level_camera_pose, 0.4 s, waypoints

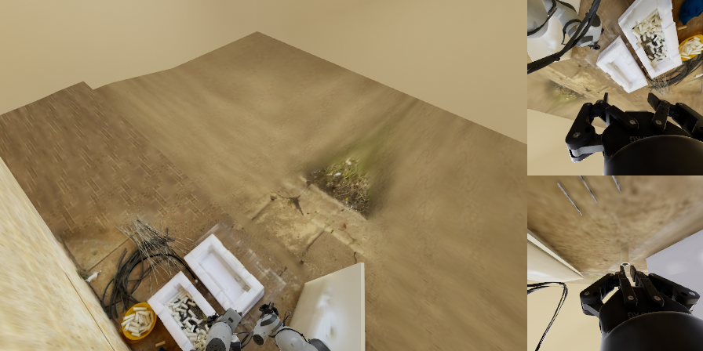R 54 1948 424, 24 69 68, -94 0 34, 18. L -173 1337 255, -4 87 49, -99 1 -10, 87. Camera 2026, 0 78 63, 100 0 0
R513987356524569568406500534018 L457834314496587549401501490087

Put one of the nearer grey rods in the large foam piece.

R514985356524569568406500534018 L458840314496588548401501489048
